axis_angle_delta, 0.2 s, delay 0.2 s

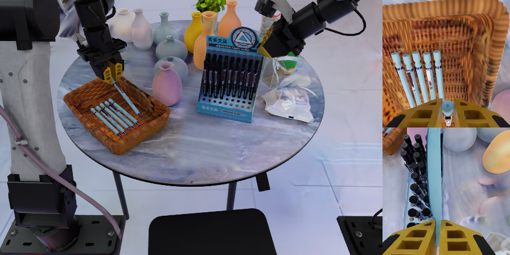R 365 -88 174, 26 66 -70, 95 -29 7, 1. L 377 287 85, -8 -7 -99, 68 -73 0, 8. Camera -202 71 493, 70 1 -71, 1 -100 -1

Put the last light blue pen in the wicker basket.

right position: 0.2 -0.2 -0.3; rotation: -0.75 0.21 -0.63 1.5; gripper: 0.0
left position: 0.0 -0.1 -2.4; rotation: -0.13 0.69 0.71 2.0; gripper: 0.3
